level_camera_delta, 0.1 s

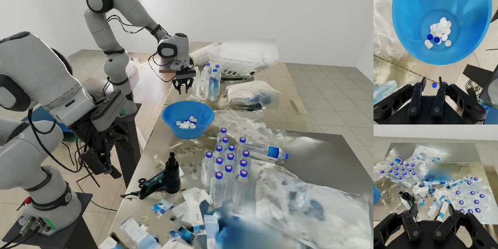R -159 419 398, 48 87 -7, -13 -1 -99, 90. L -24 665 1258, 2 100 -1, -96 2 -29, 41. Camera 816, 0 59 81, 100 0 0

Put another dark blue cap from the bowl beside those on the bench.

L508498457501507502501
